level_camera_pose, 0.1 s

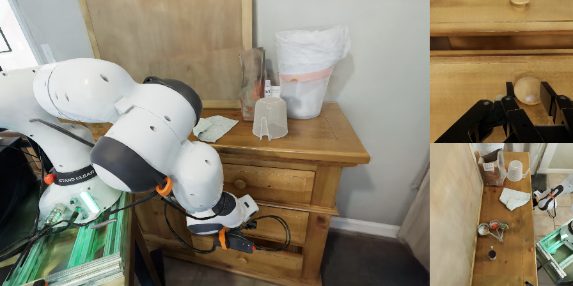R 42 716 603, 18 85 49, -95 2 32, 34. Camera 355, -5 47 88, 100 10 0
R511679401518585549405502532034

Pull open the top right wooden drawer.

R506660397516584552405500530045
